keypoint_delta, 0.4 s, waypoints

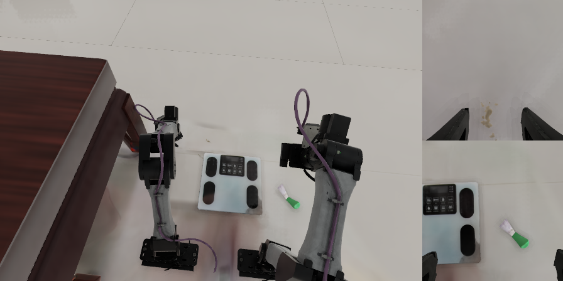R 284 613 332, 4 88 48, 99 1 -11, 90. L -183 905 583, -24 89 38, 83 -1 55, 41. Camera 931, 2 84 54, 100 -2 0

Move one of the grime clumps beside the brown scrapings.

L500509498491503492499500496
